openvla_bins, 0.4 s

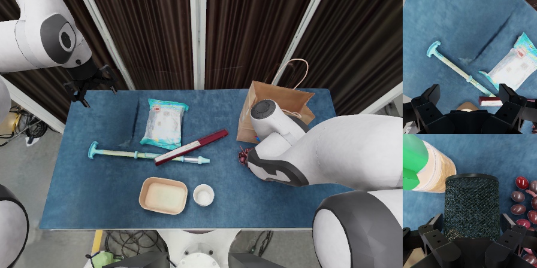R 304 83 856, 43 46 78, -86 46 20, 83. L -325 -116 727, 8 57 82, 81 -51 28, 85. Camera 872, -1 -41 -91

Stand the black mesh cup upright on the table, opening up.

128 131 121 129 111 127 180 128 128 128 128 128 128 255
